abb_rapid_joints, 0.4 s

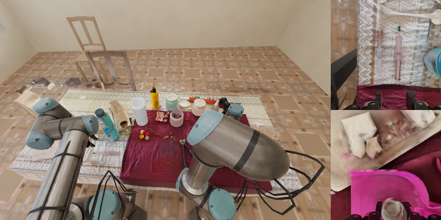R joints 54 -84 130 -136 -90 -104, 412 -388 32, 0 1 -100, -92 38 1, 32. L joints 101 -114 122 -95 -102 101, 284 385 231, 0 -21 -98, 100 0 0, 38. Camera -78 -31 929, 64 3 -77, 1 -100 -3
T_ROB_R: MoveAbsJ [53.6,-84.3,130.3,-135.8,-89.7,-103.9], vmax, fine, tool0;
T_ROB_R: g_MoveTo 32.0;
T_ROB_L: MoveAbsJ [100.7,-114.0,121.6,-95.2,-101.7,101.1], vmax, fine, tool0;
T_ROB_L: g_MoveTo 38.2;

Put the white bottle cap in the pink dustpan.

T_ROB_R: MoveAbsJ [53.5,-83.4,130.7,-137.0,-89.7,-104.1], vmax, fine, tool0;
T_ROB_R: g_MoveTo 47.3;
T_ROB_L: g_MoveTo 37.9;
